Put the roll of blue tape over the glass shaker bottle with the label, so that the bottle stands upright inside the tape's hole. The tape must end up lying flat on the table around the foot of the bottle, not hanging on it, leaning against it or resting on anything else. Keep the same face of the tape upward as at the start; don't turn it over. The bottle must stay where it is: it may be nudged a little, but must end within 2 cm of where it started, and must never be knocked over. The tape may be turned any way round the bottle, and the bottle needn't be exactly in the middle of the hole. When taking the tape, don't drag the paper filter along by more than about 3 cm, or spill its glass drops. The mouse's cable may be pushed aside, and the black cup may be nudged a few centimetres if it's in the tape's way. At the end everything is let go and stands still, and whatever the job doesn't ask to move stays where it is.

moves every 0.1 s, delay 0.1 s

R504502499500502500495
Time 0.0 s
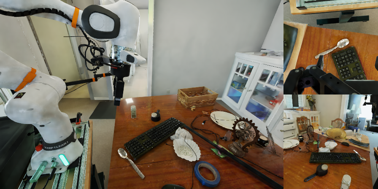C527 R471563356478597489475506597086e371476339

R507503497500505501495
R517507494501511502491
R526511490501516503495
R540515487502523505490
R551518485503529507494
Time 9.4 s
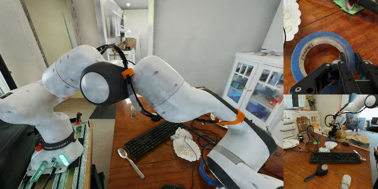C527 R591638326525577559593497464020e481526330

R472446530502494505490
R459455545501492506490
R450462556501490506490
R443469564501489507490
R439474568501487506490
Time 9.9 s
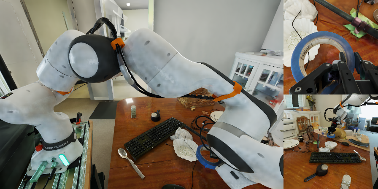C527 R585621337518576562596500472020e476512335

R436477568500486506490
R436480568501486505490
R436481567501486504490
R436483566500486504490
R437485565500485504490
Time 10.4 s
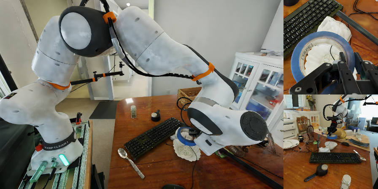C527 R567615362504576565599507487020e468499344

R439486565499485503490
R440488564499486503490
R441490563499486502490
R442492562498486502490
R443493562498486502490
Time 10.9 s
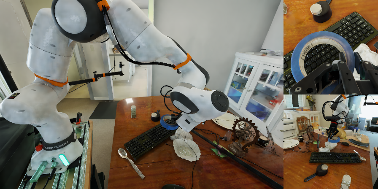C527 R548611387488575565599511504020e461490351

R443495561498486502490
R444496561498487503490
R445497560497487503490
R446498560497487503490
R447499560497487503490
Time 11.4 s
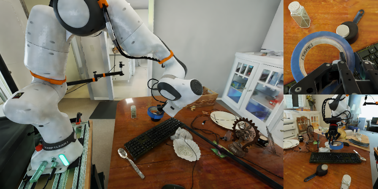C527 R529611411474575562596515522020e455486358

R447501560497488503490
R448504559496488503490
R449506559496488503490
R451508557496488502490
R453512556496488502490
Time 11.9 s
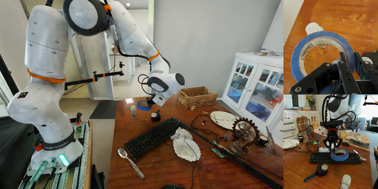C527 R511612435462574555591519538020e452485366

R460514549496490502490
R466516543497491503490
R478514532497494502490
R487511524498495502490
R496507515498498501490
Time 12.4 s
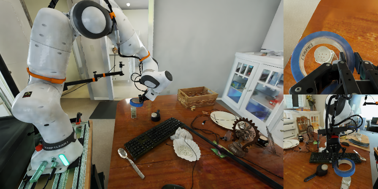C527 R496616451454574548585521549020e451487373

R500504510
R502502507
R501501506
R501501506
R500501506
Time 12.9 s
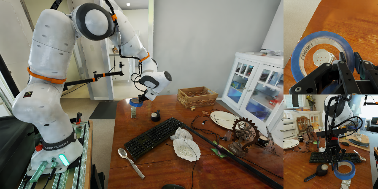C527 R496617453453574547584522549020e452488374

R500502505
R500502503
hold
hold
hold
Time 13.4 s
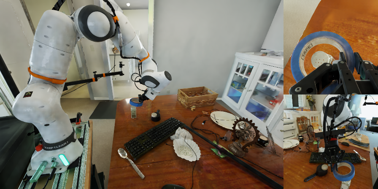C527 R496618455452575546584523549020e453489375

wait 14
R498500499
R496501500500499500490
R494503500500498500490
R492504501
R491505501500497500490
R490507500500497500490
R489508500500496500490
R490508500501497500490
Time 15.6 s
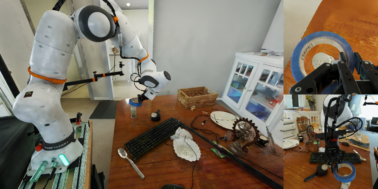C527 R494618456451575545583523551020e453489375

R491510501501497500490
R491511501501497500490
R493511501501497500490
R494512501
R496513500
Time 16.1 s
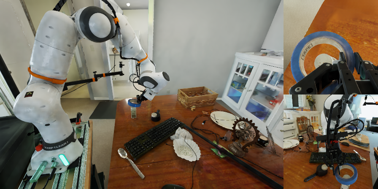C527 R492620456450575544582524552020e453490376

R497513500
R498514500
R498514501
R498513501
R498513502
